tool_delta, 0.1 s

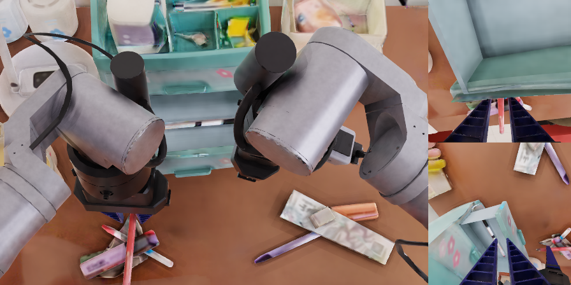R 40 705 344, -10 95 30, -25 27 -93, 16. L -119 807 272, 0 100 0, 100 0 -5, 27. Camera 859, 0 90 44, 100 0 0

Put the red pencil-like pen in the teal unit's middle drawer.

R547516504493510530499 L500500504500500501499
